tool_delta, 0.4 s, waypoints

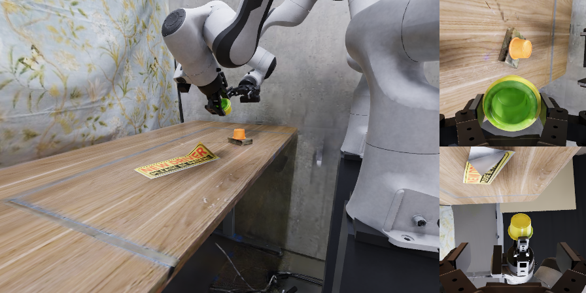R 76 48 1000, -38 30 -88, 91 -5 -41, 82. L 13 67 812, 35 61 71, 25 -79 56, 51. Camera 254, 0 25 97, 100 0 0

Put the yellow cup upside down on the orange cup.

R478494520501470495499 L520554531465503502460
